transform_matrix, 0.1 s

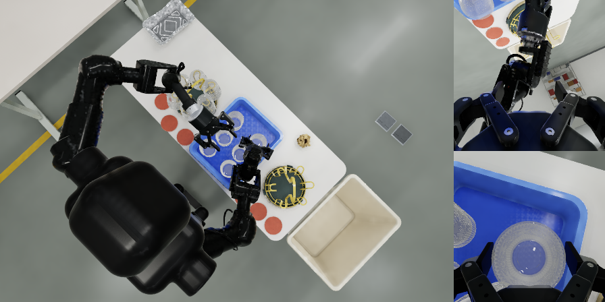R 470 -93 84, 58 22 -79, 35 -94 0, 87. L 333 -31 342, 10 -84 -53, 91 -13 38, 78. Camera 211 -150 1388, 9 9 -99, 72 -70 0
right matrix: 0.738 0.348 0.578 0.470 0.273 -0.938 0.216 -0.093 0.617 -0.001 -0.787 0.084; gripper: 0.087
left matrix: 0.393 0.914 0.099 0.333 0.523 -0.134 -0.842 -0.031 -0.756 0.383 -0.531 0.342; gripper: 0.078

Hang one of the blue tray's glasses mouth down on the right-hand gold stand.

right matrix: 0.738 0.349 0.578 0.470 0.273 -0.937 0.217 -0.093 0.617 -0.002 -0.787 0.085
left matrix: 0.393 0.914 0.098 0.333 0.523 -0.135 -0.841 -0.031 -0.756 0.382 -0.532 0.341; gripper: 0.087
